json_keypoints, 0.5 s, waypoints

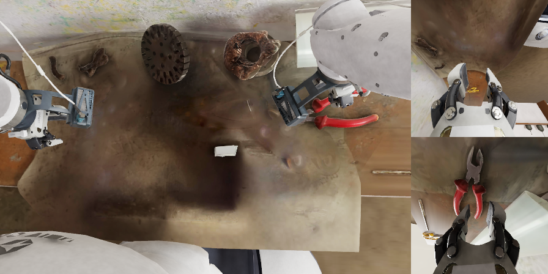R 427 -265 44, -2 3 -100, 90 43 0, 37. L 327 264 153, 0 -1 -100, -100 -5 0, 39. Camera 150 -199 850, 22 22 -95, 5 -97 -22
{"right": {"points": [429.2, -268.4, 164.0, 401.3, -277.0, 44.1, 453.0, -252.4, 44.0]}, "left": {"points": [327.3, 265.0, 272.8, 297.6, 262.6, 152.9, 356.4, 265.6, 152.7]}}

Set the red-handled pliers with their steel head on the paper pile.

{"right": {"points": [435.8, -278.9, 159.1, 408.7, -291.1, 39.3, 460.5, -265.2, 38.9]}, "left": {"points": [327.4, 265.0, 273.0, 297.1, 262.4, 153.1, 357.2, 265.6, 152.9]}}
